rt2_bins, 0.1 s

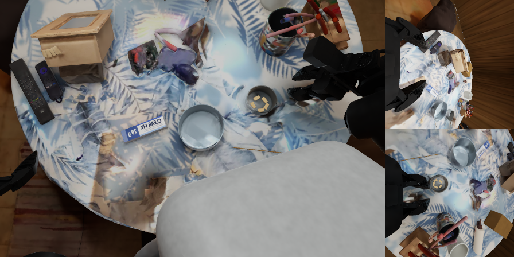R 412 -238 136, 28 31 -91, 87 -48 11, 31. L 273 440 235, 75 -31 -59, -40 -92 -1, 92. Camera 147 53 870, 21 -1 -98, -6 -100 0

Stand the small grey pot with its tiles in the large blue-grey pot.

0 133 138 120 117 136 148 172 128 128 128 128 128 128 0
